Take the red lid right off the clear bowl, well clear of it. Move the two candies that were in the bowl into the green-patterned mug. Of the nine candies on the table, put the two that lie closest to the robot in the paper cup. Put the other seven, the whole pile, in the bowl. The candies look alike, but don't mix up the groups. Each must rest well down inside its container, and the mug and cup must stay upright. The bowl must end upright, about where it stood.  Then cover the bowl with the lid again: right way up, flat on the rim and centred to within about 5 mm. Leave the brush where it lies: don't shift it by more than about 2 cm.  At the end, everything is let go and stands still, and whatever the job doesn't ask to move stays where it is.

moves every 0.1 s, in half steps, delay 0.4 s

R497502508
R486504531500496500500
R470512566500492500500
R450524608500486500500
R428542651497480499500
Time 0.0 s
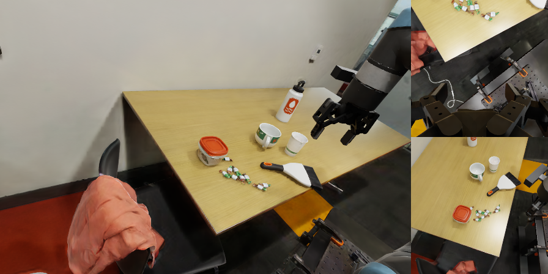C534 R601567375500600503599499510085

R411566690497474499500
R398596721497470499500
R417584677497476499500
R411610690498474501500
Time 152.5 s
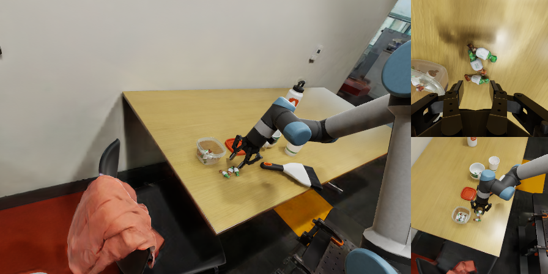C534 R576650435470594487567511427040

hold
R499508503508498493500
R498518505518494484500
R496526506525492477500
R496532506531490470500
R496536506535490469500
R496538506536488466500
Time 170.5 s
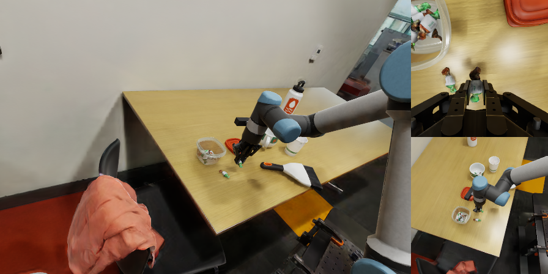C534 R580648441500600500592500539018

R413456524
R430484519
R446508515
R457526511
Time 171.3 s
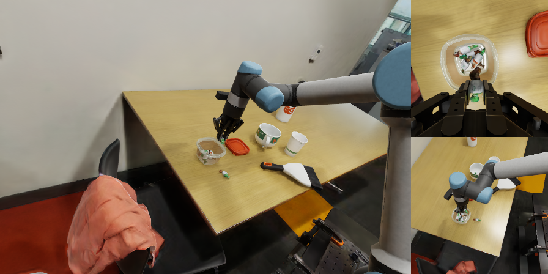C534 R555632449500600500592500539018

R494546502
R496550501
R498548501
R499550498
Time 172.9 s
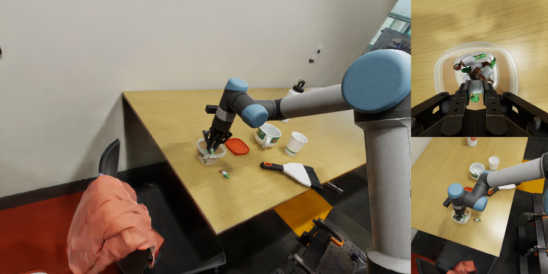C534 R551650450500600500592500539018

R502486495500500500511
R504460494497500499511
R518434480497490499507
R532412468497480499500
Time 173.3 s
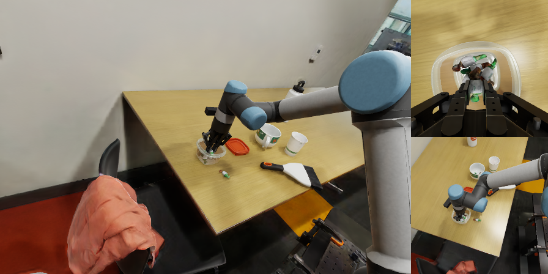C534 R551652450500600500592500539018

R549406450500470500500
R566408438500464500500
R555430448500470500500
R541454462500478500500
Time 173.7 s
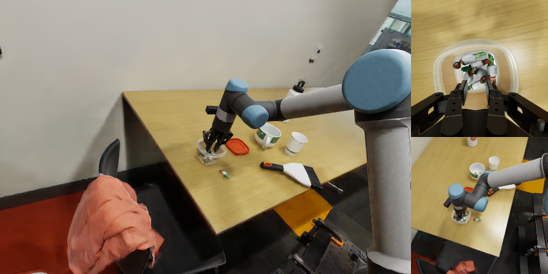C534 R552649449500600500592500540029

R525474477500488500500
R515486488500494500500
R509492494
R506494498
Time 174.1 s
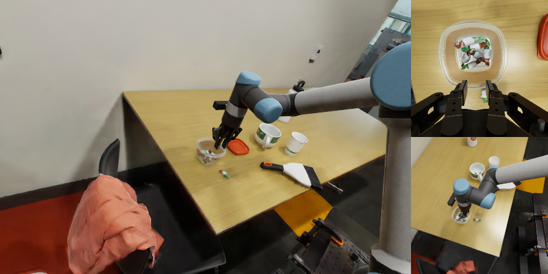C534 R557639444500600500587500550029

R504496499
hold
hold
hold
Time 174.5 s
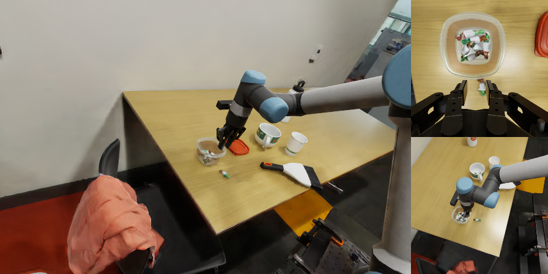C534 R560636441500600500584500554029

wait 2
R511524489
R541570462
R572610431
R581620421
R566596433
R546564452
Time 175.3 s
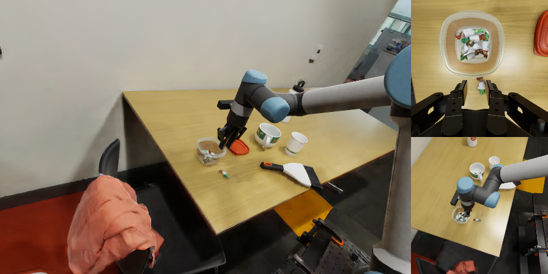C534 R561636441500600500584500554029

R526538473
R514520486
R506512493
R503508497
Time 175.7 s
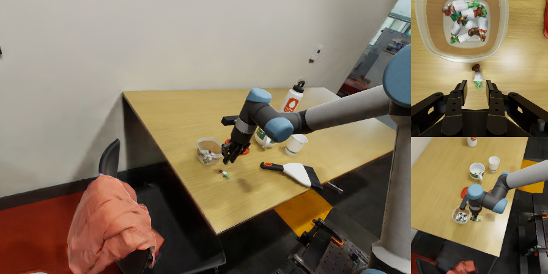C534 R568647434500600500584500554029

R501506497
R499504498
hold
hold
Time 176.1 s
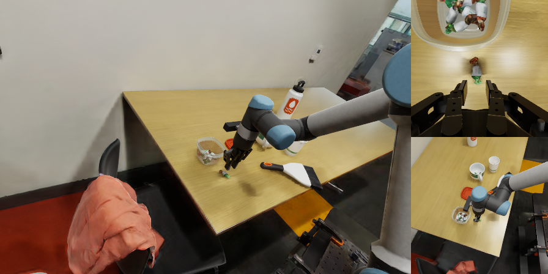C534 R571651430500600500584500554029

hold
hold
hold
R496508506
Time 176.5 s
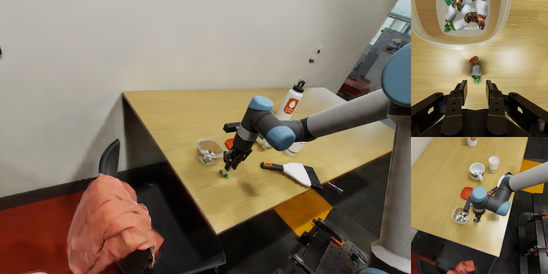C534 R571652430500600500584500554029

R492518512500502500500
R490528517
R487534520500504500500
R487534520
R489532515
R492532512
R495530509
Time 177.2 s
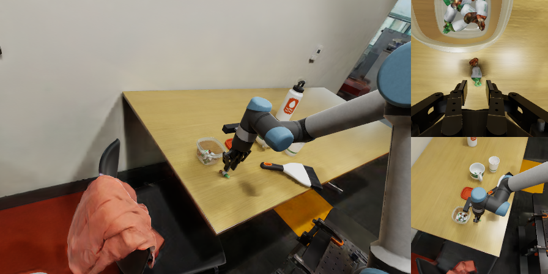C534 R571654431500600500584500554029

R496528506
R498524505
R497520503
R497514503
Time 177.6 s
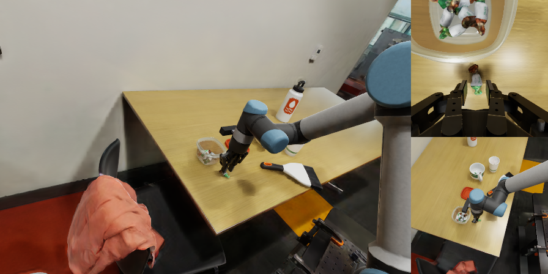C534 R570658432501600499585500553029

R497508503
R497504503
R497500503
R497500503501502502471
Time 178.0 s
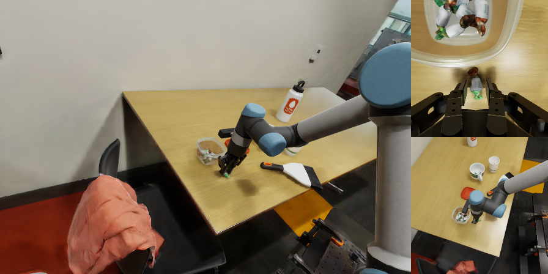C534 R569661433501600499585500553029

R499498503500502500471
R499498503500502500471
hold
R500500500500500500484
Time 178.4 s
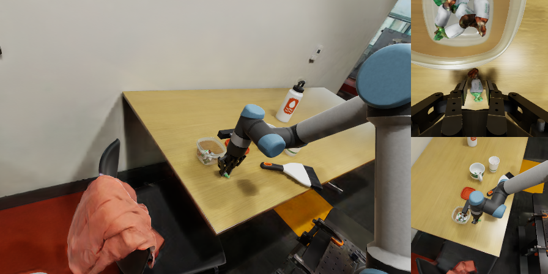C534 R569662433501600500585500553029

R502500499500500500485
R501500497500500500485
hold
hold
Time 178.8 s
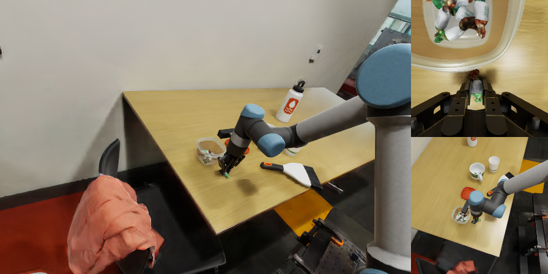C534 R569662433500600500585500552016

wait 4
R500488500
R500474500
R500458500
R500444500
R501452502
R501462502
R499476503
R499486503
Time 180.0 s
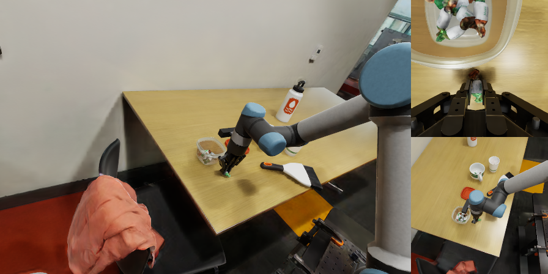C534 R569660433500600500585500552016

R500490504
R498494505
R498494505
R498496505
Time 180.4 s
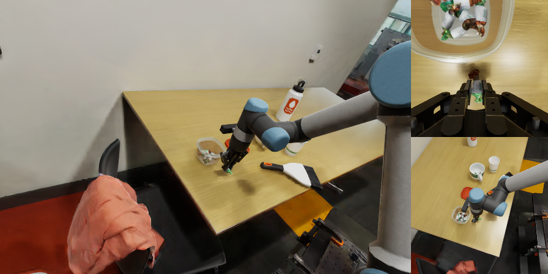C534 R569656433500600500585500552015

R499498503
hold
hold
hold
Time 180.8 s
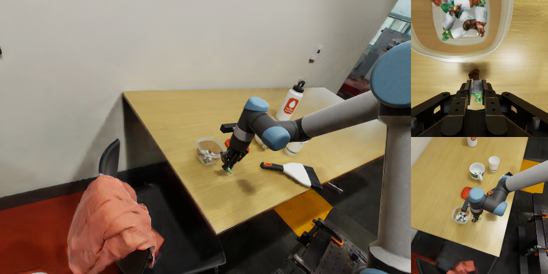C534 R569655433500600500585500552015

R500476500
R500452500
R492414507
R486380514
R462370534
R441366553
R420376570
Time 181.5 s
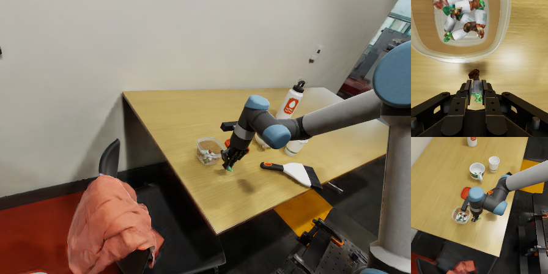C534 R569653433500600500585500552015

R408384583
R418424571
R436464555
R453500538
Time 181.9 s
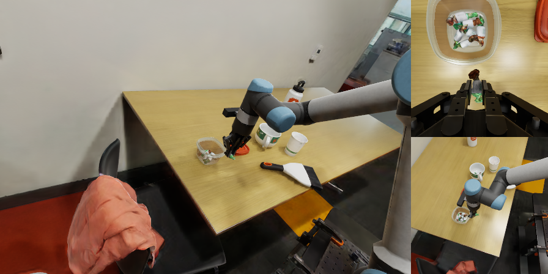C534 R565638437500600500585500552015

R464524529
R470536523
R478536515
R478538515
